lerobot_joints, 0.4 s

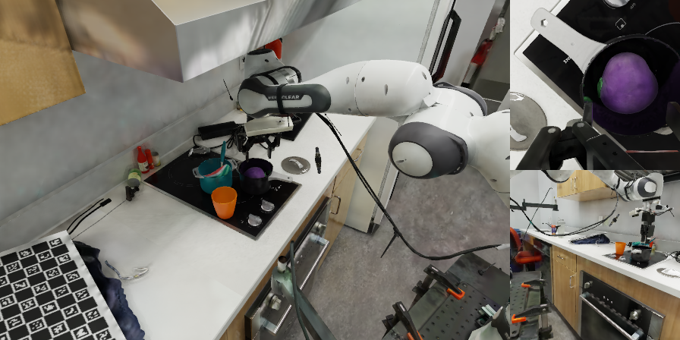R joints 13 52 -12 -57 9 107 28, 770 90 119, 0 0 -100, 41 91 -1, 72. Camera 106 634 722, 62 -50 -61, -62 -78 1
{"j1.pos": 13.2, "j2.pos": 51.7, "j3.pos": -11.6, "j4.pos": -56.6, "j5.pos": 8.8, "j6.pos": 107.3, "j7.pos": 27.8, "grip.pos": 81}

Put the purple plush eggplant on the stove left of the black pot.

{"j1.pos": 14.5, "j2.pos": 51.2, "j3.pos": -12.1, "j4.pos": -57.1, "j5.pos": 9.3, "j6.pos": 107.2, "j7.pos": 32.4, "grip.pos": 81}
